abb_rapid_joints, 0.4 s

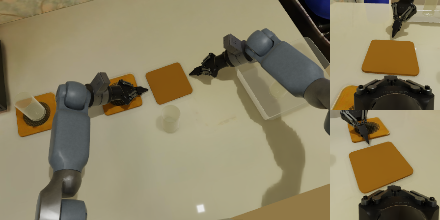R joints 3 62 -55 37 42 3 -55, 646 -126 18, 18 68 -71, 97 -26 0, 0. L joints 23 -72 -7 -50 6 5 68, 613 56 16, 22 -78 -59, -96 -27 0, 0. Camera 128 82 976, 38 -8 -92, -20 -98 0
T_ROB_R: MoveAbsJ [3.1,61.6,-55.2,37.0,41.9,2.6,-55.3], vmax, fine, tool0;
T_ROB_R: g_MoveTo 0.0;
T_ROB_L: MoveAbsJ [23.0,-71.9,-7.0,-49.8,5.8,4.9,67.6], vmax, fine, tool0;
T_ROB_L: g_MoveTo 0.0;

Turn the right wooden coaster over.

T_ROB_R: MoveAbsJ [2.9,61.9,-55.2,36.2,41.9,3.1,-55.6], vmax, fine, tool0;
T_ROB_L: MoveAbsJ [21.6,-71.5,-4.1,-48.1,3.6,3.8,67.1], vmax, fine, tool0;
